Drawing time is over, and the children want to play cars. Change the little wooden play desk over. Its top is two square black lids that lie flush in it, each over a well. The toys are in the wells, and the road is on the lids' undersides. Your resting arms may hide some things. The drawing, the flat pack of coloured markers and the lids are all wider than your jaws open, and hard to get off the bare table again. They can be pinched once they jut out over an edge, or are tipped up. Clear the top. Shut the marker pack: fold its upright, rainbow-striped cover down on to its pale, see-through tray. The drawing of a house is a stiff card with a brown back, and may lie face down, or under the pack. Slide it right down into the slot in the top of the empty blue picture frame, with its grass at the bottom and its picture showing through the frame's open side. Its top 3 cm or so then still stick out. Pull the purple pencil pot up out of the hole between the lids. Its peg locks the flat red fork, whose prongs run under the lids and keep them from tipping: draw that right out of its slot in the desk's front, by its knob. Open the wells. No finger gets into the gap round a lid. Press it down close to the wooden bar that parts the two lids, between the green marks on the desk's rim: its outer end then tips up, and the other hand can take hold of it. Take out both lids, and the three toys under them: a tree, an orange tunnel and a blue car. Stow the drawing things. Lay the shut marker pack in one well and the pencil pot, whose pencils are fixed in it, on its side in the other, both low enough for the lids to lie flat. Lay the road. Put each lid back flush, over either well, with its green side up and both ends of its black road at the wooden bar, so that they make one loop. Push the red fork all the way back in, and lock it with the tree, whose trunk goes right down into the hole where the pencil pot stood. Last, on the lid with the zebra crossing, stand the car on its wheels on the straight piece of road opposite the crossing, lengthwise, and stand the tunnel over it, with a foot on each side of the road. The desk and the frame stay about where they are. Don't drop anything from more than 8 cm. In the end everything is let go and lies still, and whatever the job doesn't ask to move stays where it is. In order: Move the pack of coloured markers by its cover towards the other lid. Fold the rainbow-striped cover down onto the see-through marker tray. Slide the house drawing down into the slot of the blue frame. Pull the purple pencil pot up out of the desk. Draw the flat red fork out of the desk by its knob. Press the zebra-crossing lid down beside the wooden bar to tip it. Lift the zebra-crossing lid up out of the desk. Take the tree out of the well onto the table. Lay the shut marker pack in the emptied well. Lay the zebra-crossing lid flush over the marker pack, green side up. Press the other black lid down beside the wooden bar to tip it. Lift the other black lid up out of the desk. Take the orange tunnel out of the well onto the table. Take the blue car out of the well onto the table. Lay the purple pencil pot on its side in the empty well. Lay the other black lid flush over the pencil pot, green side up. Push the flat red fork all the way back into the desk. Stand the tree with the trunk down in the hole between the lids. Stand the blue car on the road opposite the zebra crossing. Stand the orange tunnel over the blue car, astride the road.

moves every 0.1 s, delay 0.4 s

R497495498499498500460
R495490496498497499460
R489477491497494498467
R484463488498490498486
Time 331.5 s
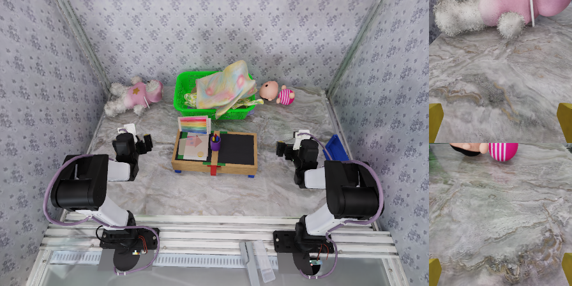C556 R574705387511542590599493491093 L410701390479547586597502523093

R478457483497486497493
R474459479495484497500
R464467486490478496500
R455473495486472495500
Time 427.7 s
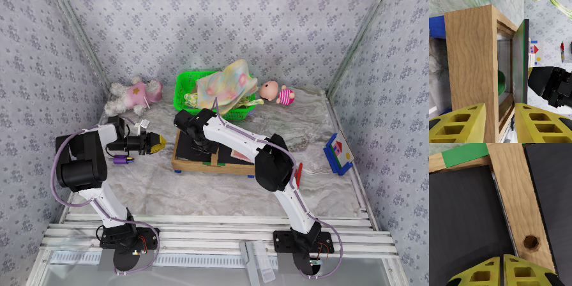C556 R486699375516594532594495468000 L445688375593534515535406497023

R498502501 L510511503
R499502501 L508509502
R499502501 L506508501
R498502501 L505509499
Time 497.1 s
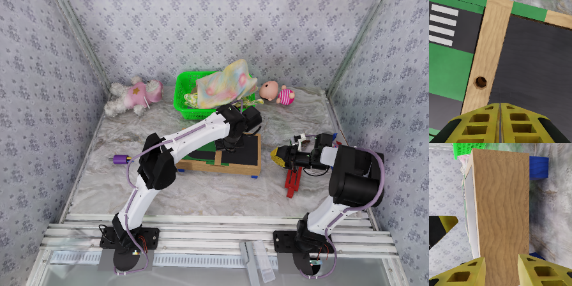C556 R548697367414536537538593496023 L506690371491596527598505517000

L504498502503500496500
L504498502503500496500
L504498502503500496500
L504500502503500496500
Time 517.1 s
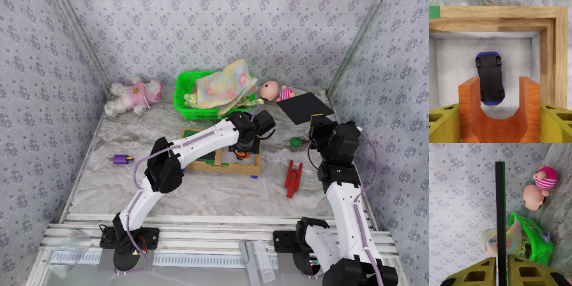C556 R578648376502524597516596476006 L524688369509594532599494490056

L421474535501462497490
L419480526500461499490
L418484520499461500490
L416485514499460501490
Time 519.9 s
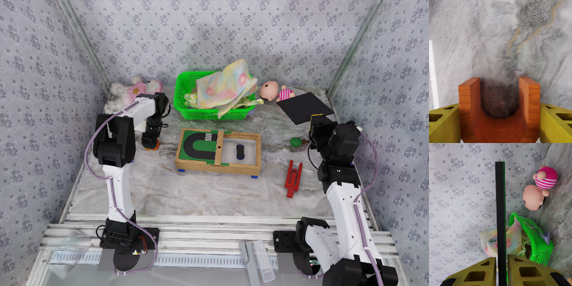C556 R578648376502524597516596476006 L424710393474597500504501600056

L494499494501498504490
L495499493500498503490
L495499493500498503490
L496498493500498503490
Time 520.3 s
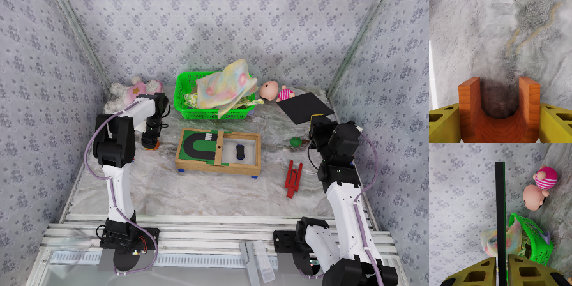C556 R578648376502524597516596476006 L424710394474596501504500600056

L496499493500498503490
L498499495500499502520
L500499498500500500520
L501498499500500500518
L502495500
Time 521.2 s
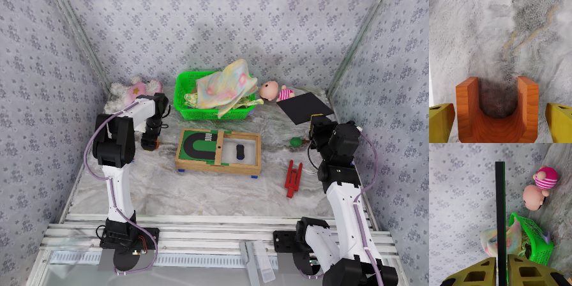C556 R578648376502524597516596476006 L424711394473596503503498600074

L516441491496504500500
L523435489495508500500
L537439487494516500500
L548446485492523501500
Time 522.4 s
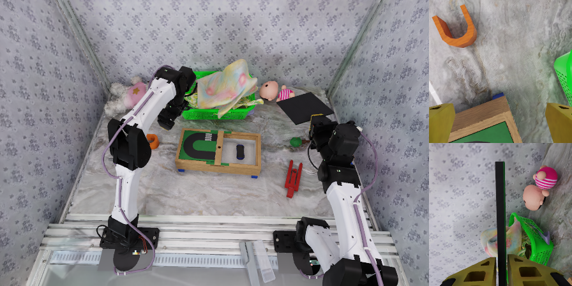C556 R578648376502524597516596476006 L456680398480596518546493588074

L571499468497540504500
L572499467499540503500
L569502463499539503500
L566505460499538503500
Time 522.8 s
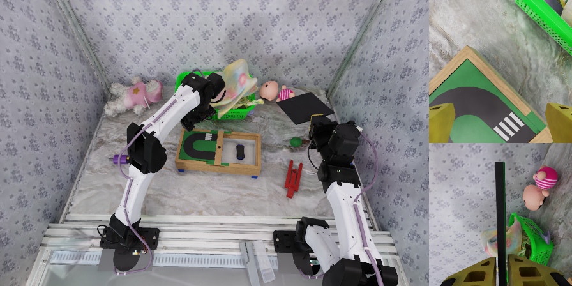C556 R578648376502524597516596476006 L481679393487596525578495562074

L559517464500534502500
L554529469501531501500
L540534476501524500500
L532524482502518498500
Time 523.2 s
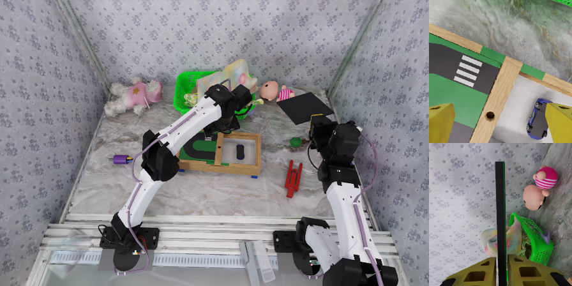C556 R578648376502524597516596476006 L503680382494596528596498527074

L524502492504511494500
L518488498505507493500
L512483499504505493500
L508482497503504495500
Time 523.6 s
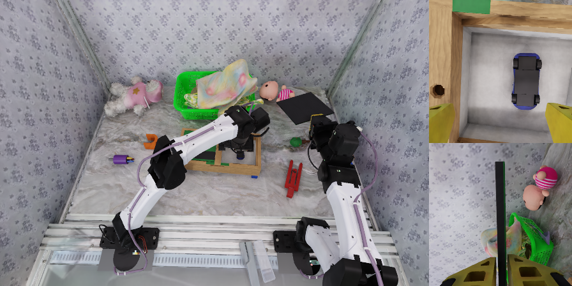C556 R578648376502524597516596476006 L516693370495597526600505498074

L506482495502503495500
L505480495502502495500
L505481495502502496500
L504485496501502497500
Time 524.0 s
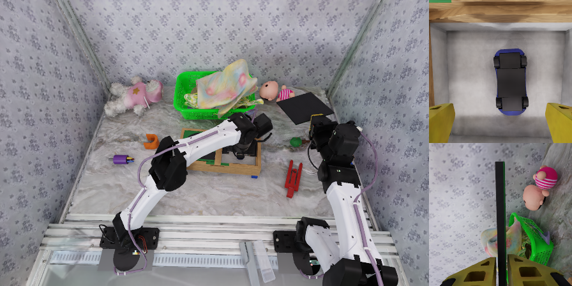C556 R578648376502524597516596476006 L520697370499596528600503493074

L503493497
L501499499
hold
hold
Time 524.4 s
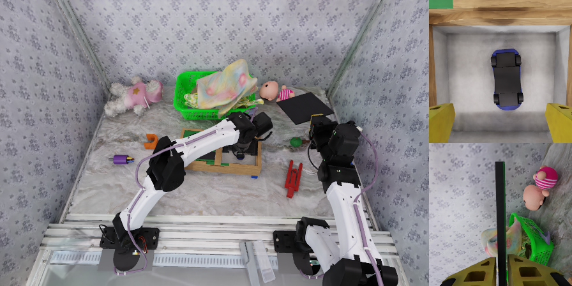C556 R578648376502524597516596476006 L520693369502596529600500491074

hold
L500501501500499500473
L500501501500499500473
L501508505500497500485
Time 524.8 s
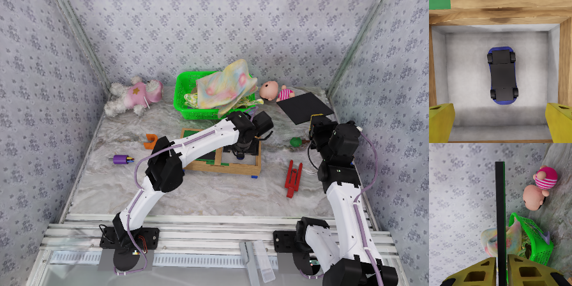C556 R578648376502524597516596476006 L521692369504596529599499490074

L502515509500495500500
L503523512501494500500
L503529514500493501500
L503535514500493501500
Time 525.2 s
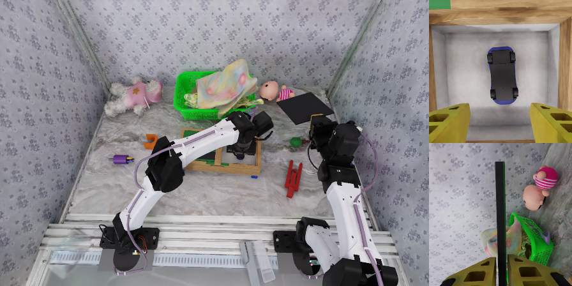C556 R578648376502524597516596476006 L521692369504596529599499490048

L501538513499494503500
L499536513499495502500
L497534512499495503500
L496534512499495503500
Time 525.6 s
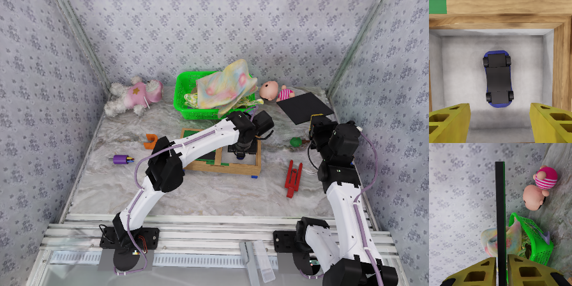C556 R578648376502524597516596476006 L522692369505595530600497491048

L494535511498495504500
L493537510498496504500
L492537510498496504500
L492536509498496504500
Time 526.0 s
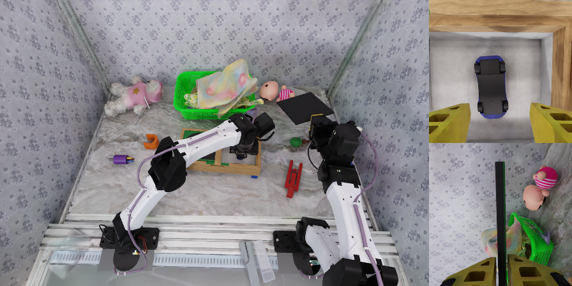C556 R578648376502524597516596476006 L524695371506595531600496492048

L492532508498496504500
L493530507498496504500
L492530506498496505500
L491530506497496505500
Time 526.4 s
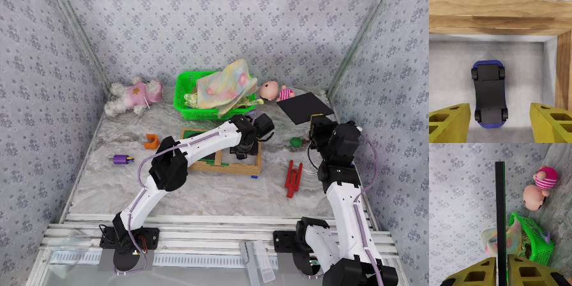C556 R578648376502524597516596476006 L524698372506595531600496492048

L491530506497496505500
L491526505498497505500
L494516503499497503500
L498504501
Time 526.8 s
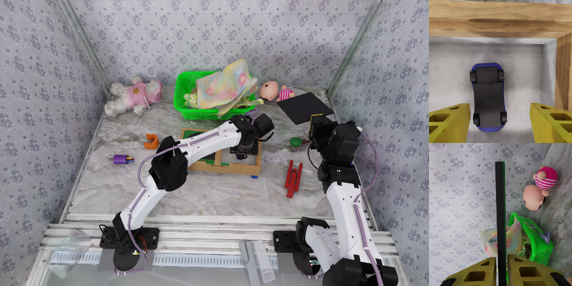C556 R578648376502524597516596476006 L525698373507595531600495493048

L501497502
L500496501
L500497501
L499497501
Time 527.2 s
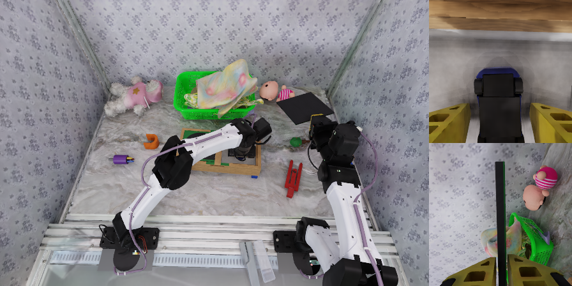C556 R578648376502524597516596476006 L522706374501596528600500495048

L500497500
L500497500
L500497500
L500497499
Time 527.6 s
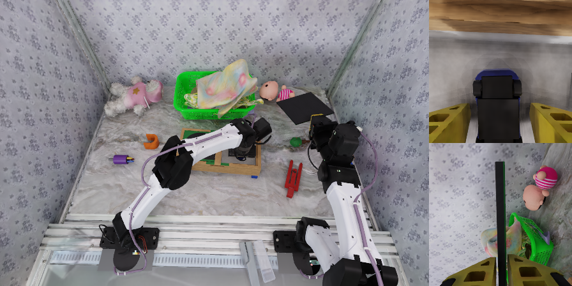C556 R578648376502524597516596476006 L523706374502596529600499496048

L501498499
L500498499
L500497500
L500498500
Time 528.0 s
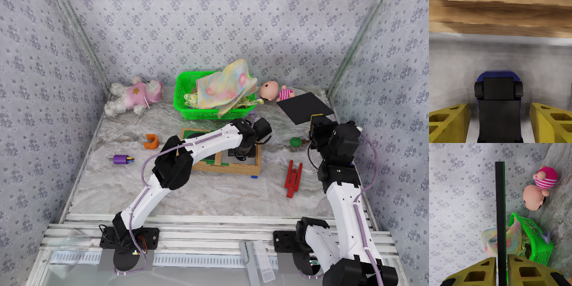C556 R578648376502524597516596476006 L522706374501596529600500496048

L500498499
L500498499
L500498500
L500498500
L500498500
L500498500
L500498500
L500498500500501500460
L500498500500501500460
L500498500500501500473
L500498499500500500472
L500498499500500500472
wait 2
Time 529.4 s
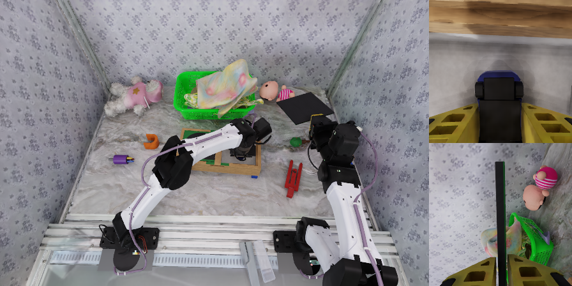C556 R578648376502524597516596476006 L522706374501596530600500496029

hold
hold
L501498500
L501498501
L501498501
L501498501
L501498501
L501498501
L501498501
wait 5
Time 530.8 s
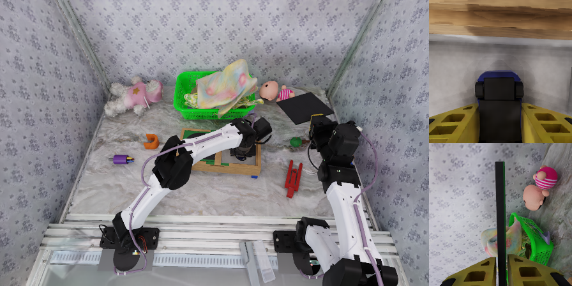C556 R578648376502524597516596476006 L523706374502595530600499496029

L499497499
L498493498
L498478498
L497464497
L496452499503500496490
L491451498505499495490
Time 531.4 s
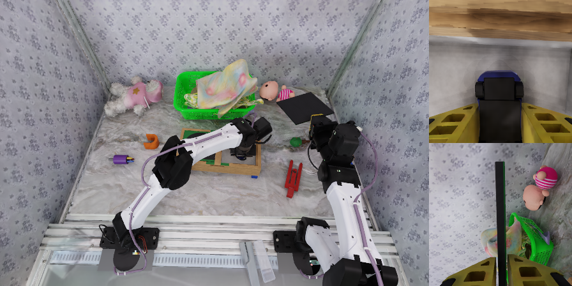C556 R578648376502524597516596476006 L523705374502595530600499496029

L470462501503493496490
L454469507503487497490
L435482514500480499490
L424492520499475500490
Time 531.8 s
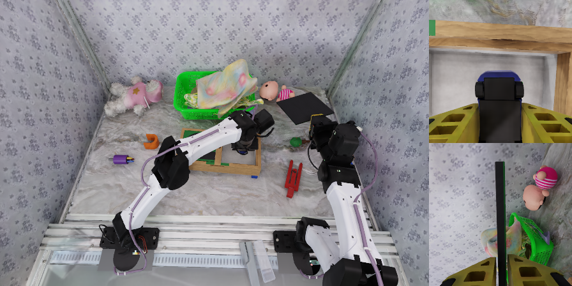C556 R578648376502524597516596476006 L524694375506594532600495496029

L421499516498473500490
L421501510498473500490
L425499502499473499490
L426499498500473499490
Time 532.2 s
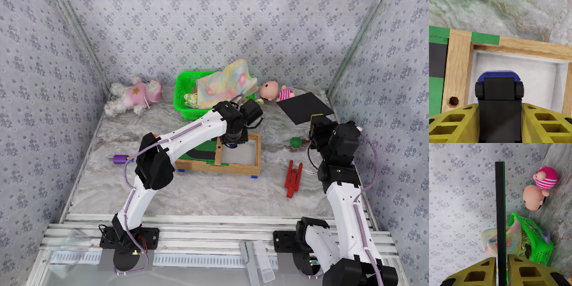C556 R578648376502524597516596476006 L510683377504594534599493507029

L425501493500473499490
L425504489500472499490
L427507483500472500490
L429510479501472500490
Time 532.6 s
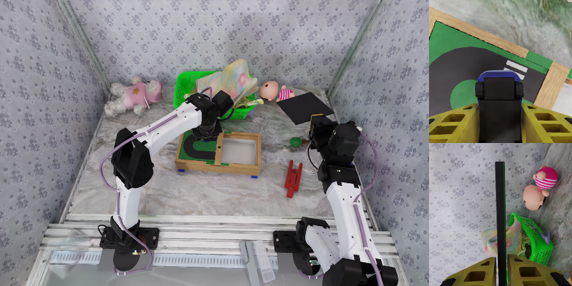C556 R578648376502524597516596476006 L484683381493595530594496535029

L431513473501472500490
L432515469501471500490
L437521466501471500490
L442527464500472501490
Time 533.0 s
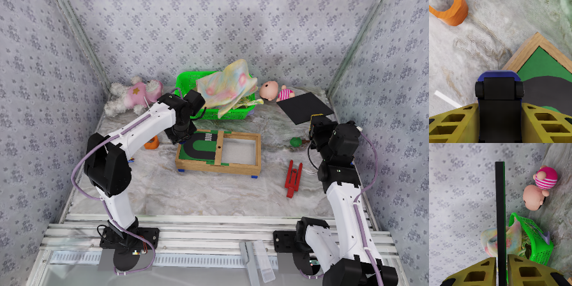C556 R578648376502524597516596476006 L459682377485596525580497560029

L448534460500473501490
L451538458500474501490
L458541460501476501490
L464541463502478501490
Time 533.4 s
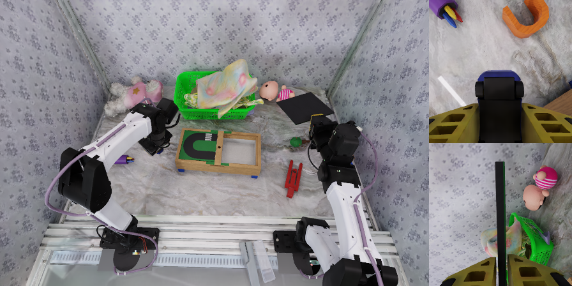C556 R578648376502524597516596476006 L437686367478596518560498580029

L478541477502485501490
L487541489503490501490
L495532499503494501490
L496524502503496501490
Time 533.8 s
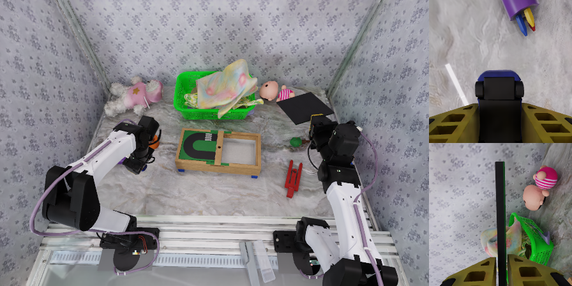C556 R578648376502524597516596476006 L421697353473596510537501593029

L496518502501497501490
L496517498499498502490
L495520495497498502490
L495524493497498502490
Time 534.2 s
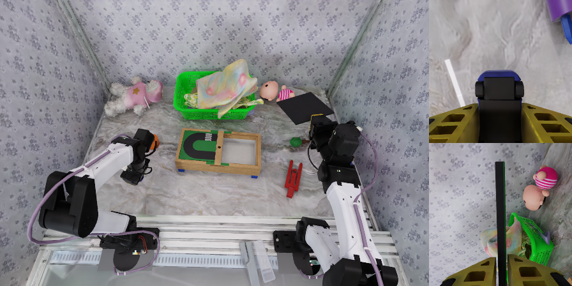C556 R578648376502524597516596476006 L417706349473596509529499596029

L495524492496498502490
L495522492497498502490
L496518493497498502490
L496515493497498502490
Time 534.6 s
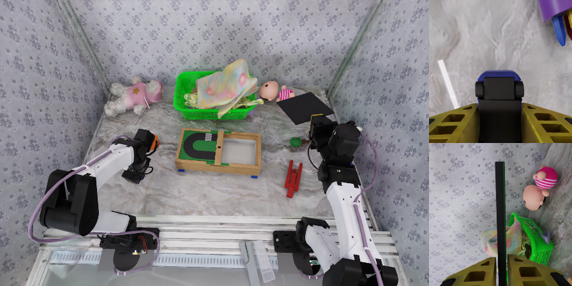C556 R578648376502524597516596476006 L417708351473596512528496596029

L495514492497498502490
L495513491496498502490
L495513491496498502490
L495513491496498502490
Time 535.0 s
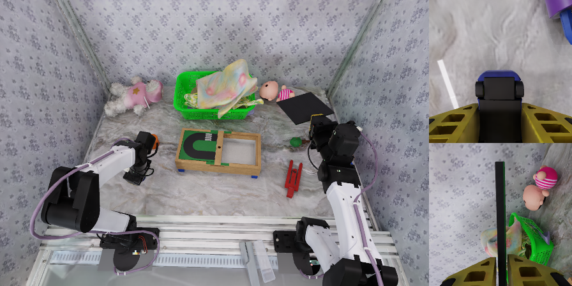C556 R578648376502524597516596476006 L417711351473596512528496596029

L496510492497498501490
L497506495
L498502499
hold
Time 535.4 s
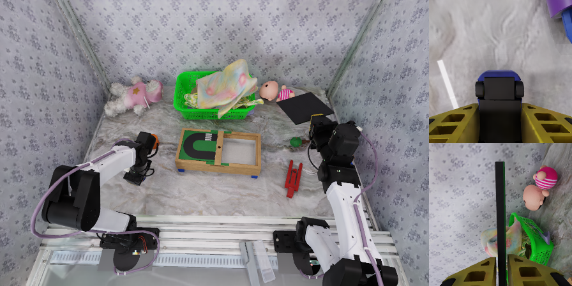C556 R578648376502524597516596476006 L417712350472595511528497596029

hold
hold
hold
L500500499499500500540
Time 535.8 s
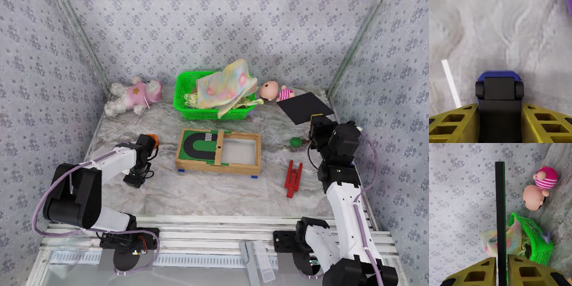C556 R578648376502524597516596476006 L416714349472595509526499596029

L500500499499500500540
L500500499499500500534
hold
hold
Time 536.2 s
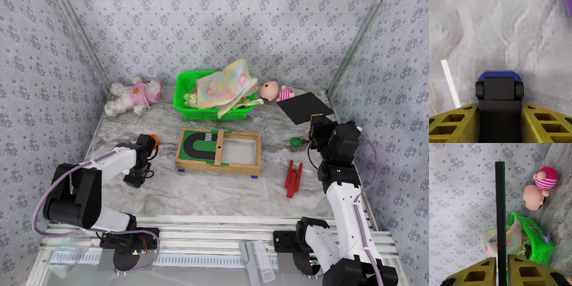C556 R578648376502524597516596476006 L416714349472595509526498596033

hold
hold
hold
L501497499
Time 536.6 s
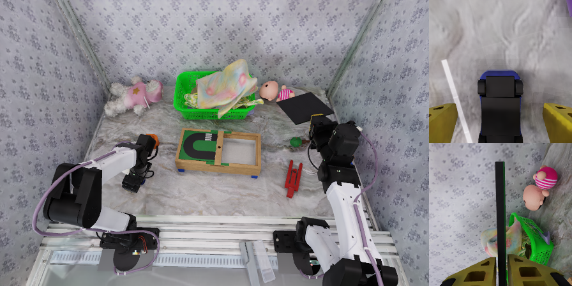C556 R578648376502524597516596476006 L416714349471595509526499597069

L502495499
L504486498
L506477498
L508463500
L510453500
L505451506501499498500
L498455511499496497500
L487471518497493494500
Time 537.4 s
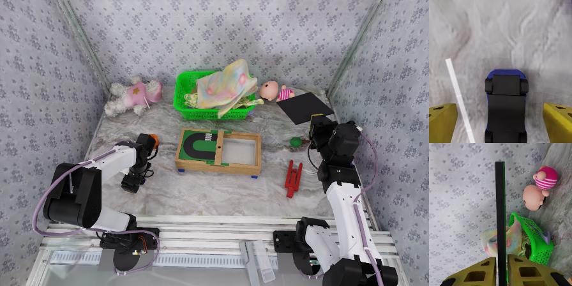C556 R578648376502524597516596476006 L416712348471595506525501597069

L480487522495490492500
L479499524494491490500
L491501518496497491500
L492499519499499491500
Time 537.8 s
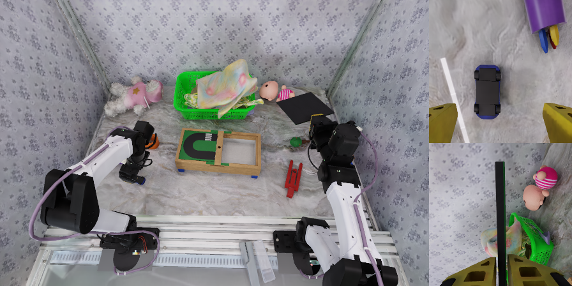C556 R578648376502524597516596476006 L416698354472595510521496598069

L491499519500499490500
L487500521500498490500
L489501520501498491500
L495500517501500492500
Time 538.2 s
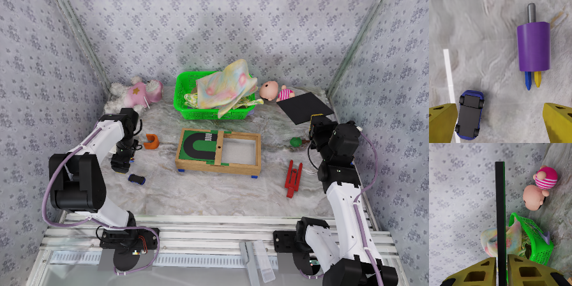C556 R578648376502524597516596476006 L407697361475597502507500600069

L500499515502502493500
L500498514502502494500
L500499512502502494500
L499499513502502494500
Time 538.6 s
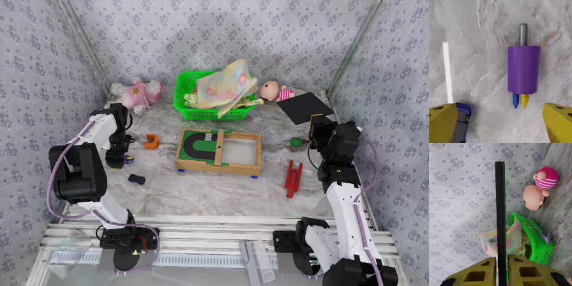C556 R578648376502524597516596476006 L401698366480598499500501600069

L499499512503502494500
L500498513503502494500
L500498513503502494500
L501498514503503495500
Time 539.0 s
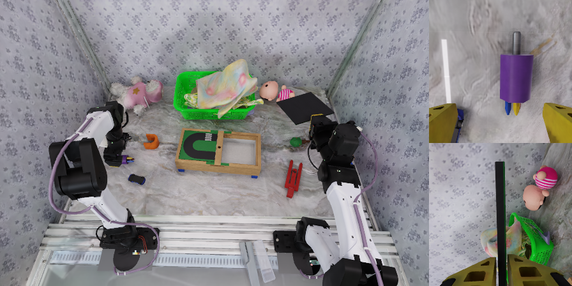C556 R578648376502524597516596476006 L398699368482598498497502600069

L503498511503503495500
L506498509503503496500
L506497509503503496500
L506497509503503496500
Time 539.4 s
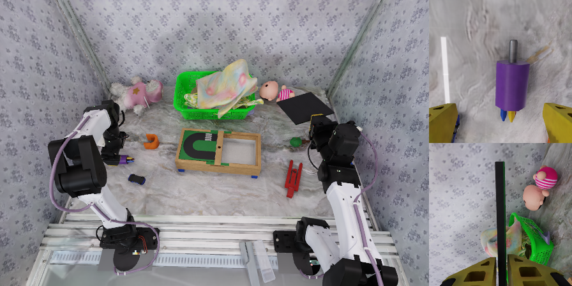C556 R578648376502524597516596476006 L396699369483599498495502600069

L506497509503503496500
L505498508502503497500
L504499506502502498500
L503500503
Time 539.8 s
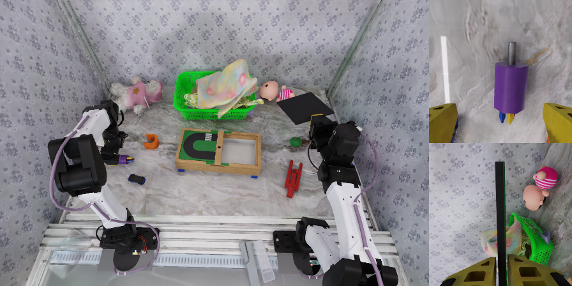C556 R578648376502524597516596476006 L396699370484599498495502600069

L502500502
L501500502
hold
hold
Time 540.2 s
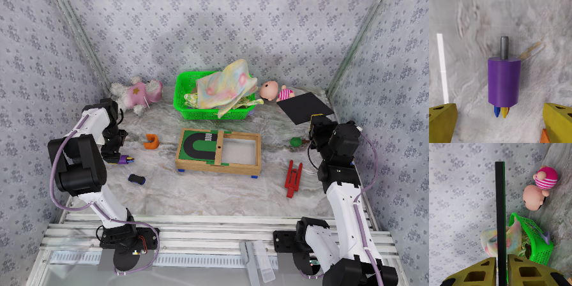C556 R578648376502524597516596476006 L397699371487599500497500600069

hold
hold
hold
hold
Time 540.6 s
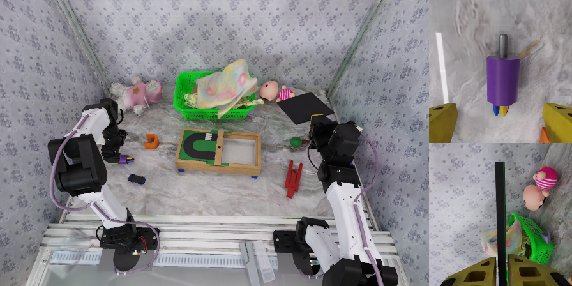C556 R578648376502524597516596476006 L397699372488599500498500600069

hold
L499507499499501500500
L499513500499502500500
L498522500499503500500
L499529498498504500500
L499529497498503500500
L498524498
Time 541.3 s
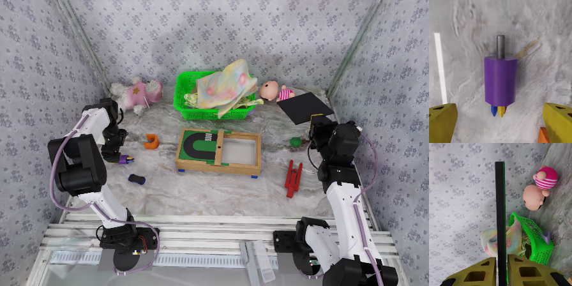C556 R578648376502524597516596476006 L397699372487599501498498600069

L497520499
L497518498
L497517497
L497515496
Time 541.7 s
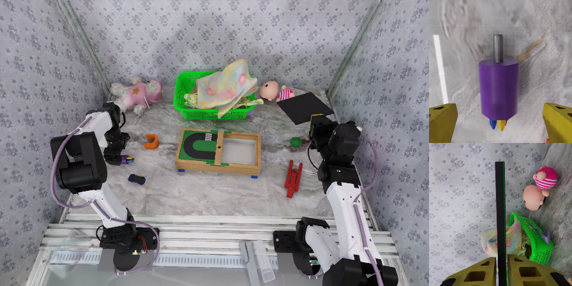C556 R578648376502524597516596476006 L397705373487599501501499600069

L496515495
L496515494
L497515493
L498512493
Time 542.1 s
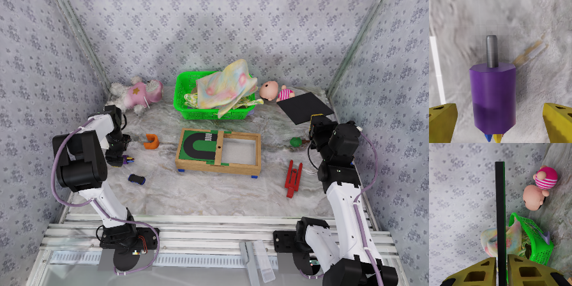C556 R578648376502524597516596476006 L396709374487599503502498600069

L499509493
L499508493
L499508492
L499507492497500499500
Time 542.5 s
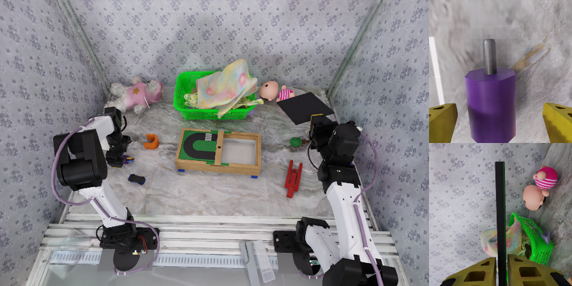C556 R578648376502524597516596476006 L396711374487599503502497600069

L499507492497500499500
L499506493
L500504495
L501502498
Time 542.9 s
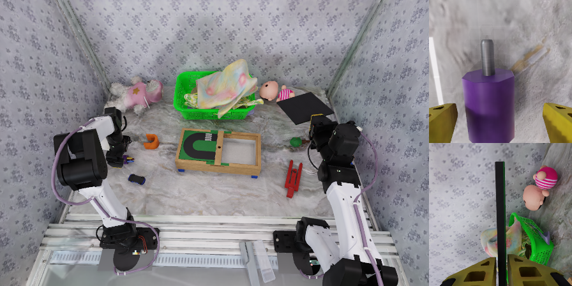C556 R578648376502524597516596476006 L396712374487599503502497600069

hold
hold
L501500500500500500460
L500500500500500500460
